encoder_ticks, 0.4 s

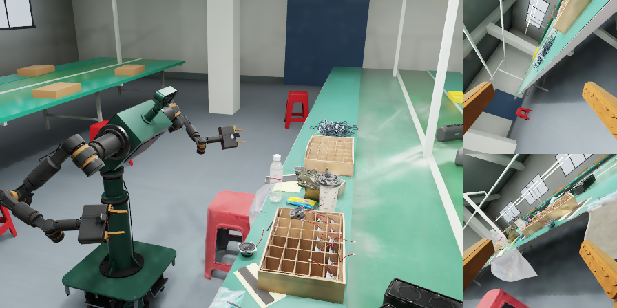R joints 90 -71 113 117 -30 32 -83, 433 -563 144, 95 29 7, 27 -74 -61, 72. L joints -80 -34 94 -140 64 89 -45, 497 711 104, 71 71 -1, 31 -33 -89, 72. Base. Camera 1237 -1695 897, -30 89 -34, 95 32 0
3068,1243,3337,3375,1702,2417,1099,72,1143,1665,3120,452,2781,3065,1532,72,0,0,2048

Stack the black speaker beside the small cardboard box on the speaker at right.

3068,1243,3337,3375,1702,2417,1099,72,1143,1665,3119,452,2781,3065,1532,72,19,-6,2052
